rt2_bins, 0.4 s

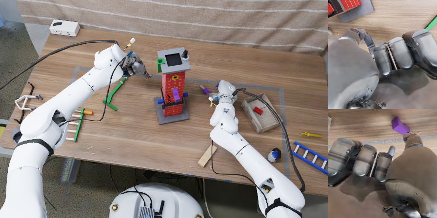R 706 -207 75, 31 25 -92, -77 63 -9, 28, tips -49 -143 234, -46 -178 233, -20 -143 135, 1 -143 131, 21 -149 124. L 693 83 156, -32 -47 -82, 71 45 -54, 0, tips -57 162 212, -58 167 214, -32 149 122, -11 151 120, 9 156 112. Camera 32 -62 1116, 47 6 -88, 12 -99 0

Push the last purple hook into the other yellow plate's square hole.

0 133 128 120 136 133 111 175 128 128 128 128 128 128 128 128 128 128 128 128 128 128 128 128 128 128 128 128 128 255 128 128 128 128 128 128 128 128 128 128 128 128 128 128 128
